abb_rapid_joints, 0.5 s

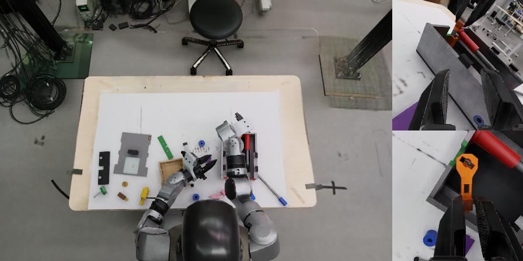R joints -62 8 -25 41 56 27 -86, 363 -114 102, 17 -26 -95, -86 -51 -1, 10. L joints -15 17 -30 15 -38 4 -26, 284 -33 92, 57 -80 -18, -65 -58 49, 29. Camera 65 38 1115, 31 -1 -95, -1 -100 1
T_ROB_R: MoveAbsJ [-62.0,7.8,-24.6,40.6,56.1,26.9,-86.2], vmax, fine, tool0;
T_ROB_R: g_MoveTo 10.1;
T_ROB_L: MoveAbsJ [-15.3,16.8,-30.1,15.2,-38.0,4.1,-26.2], vmax, fine, tool0;
T_ROB_L: g_MoveTo 28.9;

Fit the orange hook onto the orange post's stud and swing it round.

T_ROB_R: MoveAbsJ [-62.5,7.7,-23.4,45.7,53.4,23.4,-83.1], vmax, fine, tool0;
T_ROB_R: g_MoveTo 0.0;
T_ROB_L: MoveAbsJ [-15.3,16.8,-30.1,15.1,-37.9,4.1,-26.2], vmax, fine, tool0;
T_ROB_L: g_MoveTo 28.2;
